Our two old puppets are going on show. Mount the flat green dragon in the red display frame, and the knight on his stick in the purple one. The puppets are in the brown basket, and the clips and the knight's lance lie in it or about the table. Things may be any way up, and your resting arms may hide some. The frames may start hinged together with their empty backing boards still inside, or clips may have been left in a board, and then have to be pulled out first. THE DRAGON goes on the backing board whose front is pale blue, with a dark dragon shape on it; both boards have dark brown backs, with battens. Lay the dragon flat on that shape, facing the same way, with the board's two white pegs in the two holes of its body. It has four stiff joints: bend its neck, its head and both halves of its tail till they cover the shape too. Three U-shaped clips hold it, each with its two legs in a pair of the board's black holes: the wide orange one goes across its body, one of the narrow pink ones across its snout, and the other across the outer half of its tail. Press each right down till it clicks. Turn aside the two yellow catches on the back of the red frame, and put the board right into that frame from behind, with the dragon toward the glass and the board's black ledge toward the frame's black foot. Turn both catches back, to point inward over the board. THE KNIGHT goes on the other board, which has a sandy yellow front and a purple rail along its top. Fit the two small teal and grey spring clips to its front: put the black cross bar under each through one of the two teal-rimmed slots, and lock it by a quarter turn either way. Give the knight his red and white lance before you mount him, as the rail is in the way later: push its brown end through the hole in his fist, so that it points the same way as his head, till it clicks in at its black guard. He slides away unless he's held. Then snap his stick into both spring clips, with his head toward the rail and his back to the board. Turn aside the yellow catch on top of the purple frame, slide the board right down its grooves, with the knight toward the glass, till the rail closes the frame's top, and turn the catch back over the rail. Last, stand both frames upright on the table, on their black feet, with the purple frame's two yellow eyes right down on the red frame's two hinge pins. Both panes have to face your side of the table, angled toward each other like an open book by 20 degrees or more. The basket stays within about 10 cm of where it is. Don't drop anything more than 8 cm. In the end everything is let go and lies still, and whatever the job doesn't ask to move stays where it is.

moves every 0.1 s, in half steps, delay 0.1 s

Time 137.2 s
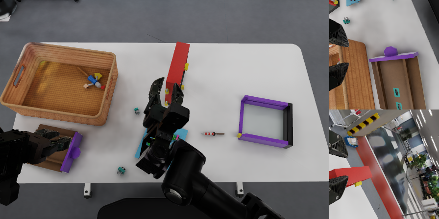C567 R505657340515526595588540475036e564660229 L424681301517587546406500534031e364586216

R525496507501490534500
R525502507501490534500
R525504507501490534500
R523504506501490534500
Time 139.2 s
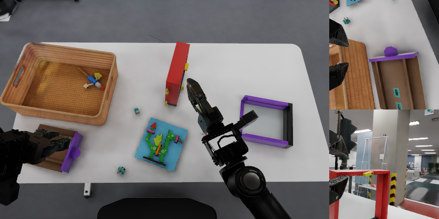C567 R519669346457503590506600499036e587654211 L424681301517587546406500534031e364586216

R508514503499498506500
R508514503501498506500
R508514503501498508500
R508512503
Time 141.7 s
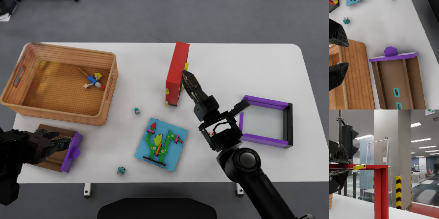C567 R516673357452500588499600500009e582656222 L424681301517587546406500534031e364586216

R500500500500500500492
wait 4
R500472498500498496492
R502444496503496494492
R507448491511488487492
R511474487516482480492
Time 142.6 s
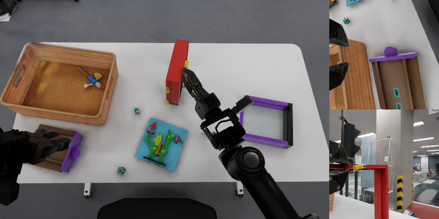C567 R515668356450501586503600501009e585654222 L424681301517587546406500534031e364586216

R516494485519480476492
R514494485519478476492
R512496485519478476492
R513494487519480476492
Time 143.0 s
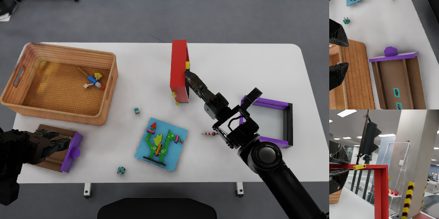C567 R517666352437500578518597514009e594648225 L424681301517587546406500534031e364586216

R511496487519480476492
R512496485519478476492
R512494485519478476492
R513494487519480474492
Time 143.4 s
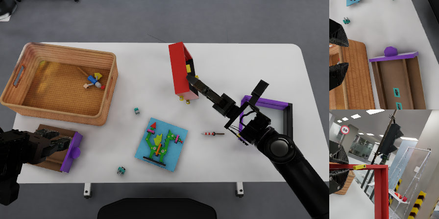C567 R519666348426503567531590530009e601642229 L424681301517587546406500534031e364586216

R513494487519480476492
R514494485519478476492
R513494487519478476492
R513492487519480476492
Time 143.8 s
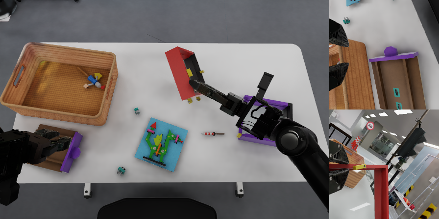C567 R521667344417510555541578547009e606636233 L424681301517587546406500534031e364586216

R511494487519480476492
R510494485519478476492
R510492485519478476492
R511492487519480476492
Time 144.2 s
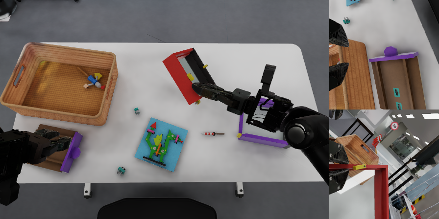C567 R523667341412520543545563563009e610630236 L424681301517587546406500534031e364586216

R510492485518478478492
R510492485518478478492
R510496485519478476492
R510500485519478476492
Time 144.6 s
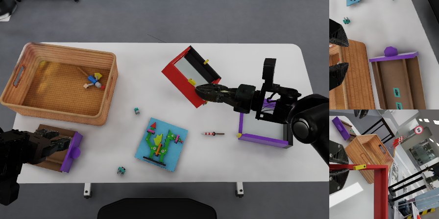C567 R526668337411531533544546577009e612625239 L424681301517587546406500534031e364586216

R510510485519478476492
R510520485519478476492
R508536485519478476492
R508552483517478476492
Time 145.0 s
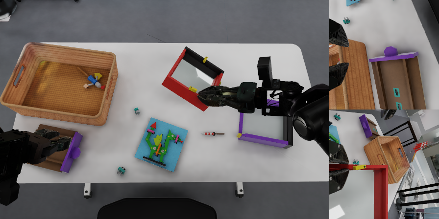C567 R528672334413544523538528588009e613622241 L424681301517587546406500534031e364586216

R508562485514482481492e488520503
R503566490512486485492e484526500
R503566490509488487492
R505566488509488487492
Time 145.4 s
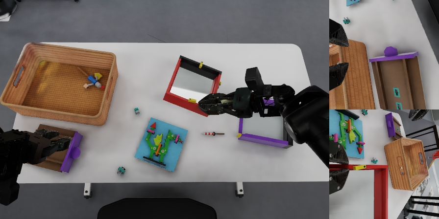C567 R530685331418555518529513595009e611625241 L424681301517587546406500534031e364586216

R503560488509488489492
R499552490507490491492
R499542492505492492492
R498526496502496496492
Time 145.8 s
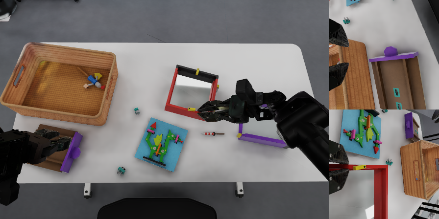C567 R531697329422561515522505597009e608628242 L424681301517587546406500534031e364586216

R500520498502496498492
R500518498504496498492
R498518496502496496492
R498514498
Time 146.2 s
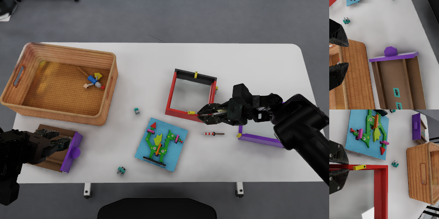C567 R532702328423563514520503598009e607629243 L424681301517587546406500534031e364586216

R496512500502498498492
R498510502504498498492
R498512500504496498492
R498510500
